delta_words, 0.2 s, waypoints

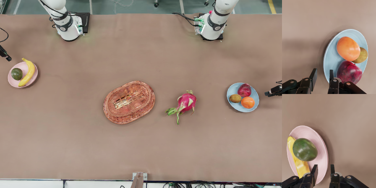R -906 971 616, 35 85 -40, -55 53 64, 25. L 759 970 350, -53 85 0, -85 -53 0, 24. Camera 1050, -1 94 34, 100 2 0

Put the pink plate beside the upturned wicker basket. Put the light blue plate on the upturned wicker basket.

R left 1 up 1 tipaway 0 close 1 L down 2 away 1 tipaway 0 open 1
